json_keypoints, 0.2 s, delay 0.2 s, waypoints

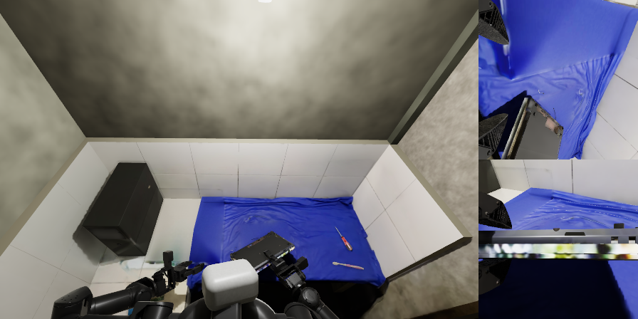R 367 -189 150, 65 41 -64, -57 -29 -76, 38. L 330 192 149, 58 -58 -58, -27 -80 53, 92. Camera -45 -29 1367, 70 0 -72, 1 -100 1
{"right": {"points": [289.2, -237.7, 227.3, 383.6, -180.4, 172.2, 350.3, -197.5, 127.8]}, "left": {"points": [260.9, 261.1, 218.3, 315.1, 146.7, 179.2, 345.6, 236.8, 119.3]}}

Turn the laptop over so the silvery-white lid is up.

{"right": {"points": [376.0, -242.8, 321.6, 419.8, -184.4, 225.8, 409.9, -198.0, 215.0]}, "left": {"points": [260.4, 261.4, 218.6, 314.8, 147.3, 179.1, 345.1, 237.7, 119.6]}}
